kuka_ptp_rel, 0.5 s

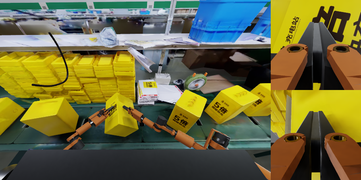R joints 132 -81 -156 -71 -12 3 143, 519 100 246, 63 77 -11, -6 -9 -99, 0. L joints -72 -68 125 -112 23 9 -23, 502 203 263, 80 -55 -23, -59 -80 -13, 0. Torso joints 86. Base. Camera 54 0 921, 71 1 -70, 0 -100 -1

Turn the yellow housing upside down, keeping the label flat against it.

R: PTP_REL {A1 -0.97, A2 -2.45, A3 1.27, A4 2.08, A5 -1.32, A6 -1.12, A7 -0.64}
L: PTP_REL {A1 1.74, A2 1.62, A3 -2.64, A4 0.62, A5 -0.74, A6 -3.73, A7 0.16}
SET_base({forward 0.1, left 0.0, turn_left 0.05})
